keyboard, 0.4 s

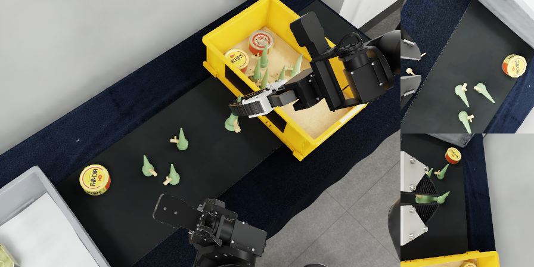R 83 875 512, -61 76 24, 66 32 68, 13. L -8 954 276, -26 89 37, 37 -26 89, 25. Camera 1117, 0 89 45, 100 0 0

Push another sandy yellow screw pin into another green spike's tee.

R> d63 f19 w83 i8 e3 l5 x13 L> d12 f47 w6 k9 q16 l10 x1
